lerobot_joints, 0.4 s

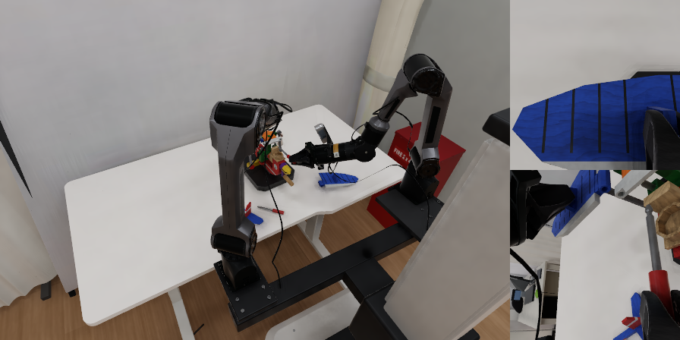R joints 55 101 -21 8 -54 66, 234 -7 176, 59 70 -39, 3 -50 -86, 12. L joints -44 100 -62 55 38 -86, 373 107 216, 65 5 -76, 7 -100 -1, 8. Camera -392 449 840, 66 -33 -68, -45 -89 0
{"right_j1.pos": 55.0, "right_j2.pos": 101.4, "right_j3.pos": -20.9, "right_j4.pos": 8.1, "right_j5.pos": -54.4, "right_j6.pos": 65.6, "right_grip.pos": 12, "left_j1.pos": -43.5, "left_j2.pos": 99.9, "left_j3.pos": -61.9, "left_j4.pos": 55.1, "left_j5.pos": 38.2, "left_j6.pos": -85.6, "left_grip.pos": 8}

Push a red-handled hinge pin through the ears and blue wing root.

{"right_j1.pos": 55.0, "right_j2.pos": 101.4, "right_j3.pos": -20.9, "right_j4.pos": 8.1, "right_j5.pos": -54.4, "right_j6.pos": 65.6, "right_grip.pos": 0, "left_j1.pos": -43.4, "left_j2.pos": 101.2, "left_j3.pos": -63.7, "left_j4.pos": 54.2, "left_j5.pos": 38.2, "left_j6.pos": -83.8, "left_grip.pos": 0}
